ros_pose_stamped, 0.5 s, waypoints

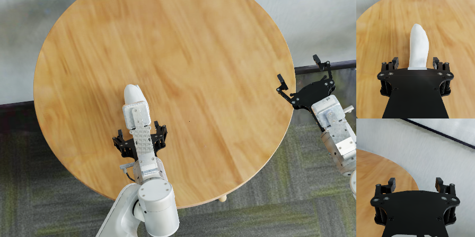R 588 -234 144, 95 29 -11, 31 -89 34, 70. L 519 95 50, 75 13 -65, 18 -98 0, 70. Camera 178 40 1056, 34 -3 -94, -8 -100 0
right_pose: {position: {x: 0.5881, y: -0.2336, z: 0.1435}, orientation: {x: 0.705, y: 0.235, z: 0.669, w: 0.015}}
right_gripper: {position: 0.0696}
left_pose: {position: {x: 0.5189, y: 0.0955, z: 0.0503}, orientation: {x: -0.906, y: -0.080, z: -0.415, w: 0.037}}
left_gripper: {position: 0.0696}

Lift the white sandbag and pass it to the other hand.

left_pose: {position: {x: 0.5325, y: 0.0917, z: 0.0325}, orientation: {x: -0.906, y: -0.077, z: -0.415, w: 0.038}}
left_gripper: {position: 0.0682}
